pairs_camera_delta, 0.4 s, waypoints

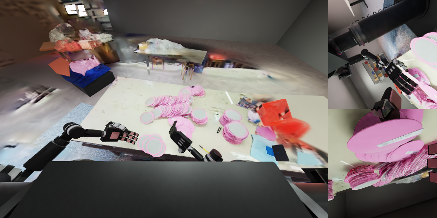R 165 252 893, -43 21 88, -4 -98 22, 100, tips -32 88 164, 25 193 213, 21 219 189, 22 239 159. L -282 204 731, 80 -49 34, -36 -85 -38, 117, tips -31 -93 163, 55 -218 212, 50 -243 185, 46 -260 152. Base. Camera 932, 0 -65 -76

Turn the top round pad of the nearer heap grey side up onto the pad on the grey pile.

R: position x=-1 y=-4 z=-3 rotation rx=+2.6 ry=+2.8 rz=-2.3 grip=+1 thumb thumb_x=+1 thumb_y=+0 thumb_z=+1 index index_x=+0 index_y=+0 index_z=+0 ring ring_x=+0 ring_y=+0 ring_z=+0 | L: position x=+0 y=+0 z=+0 grip=-1 thumb thumb_x=+0 thumb_y=+0 thumb_z=+0 index index_x=+0 index_y=+0 index_z=+0 middle middle_x=+0 middle_y=+0 middle_z=+0 ring ring_x=+1 ring_y=+0 ring_z=+0 | base forward=+0 left=+0 turn_left=+0.0
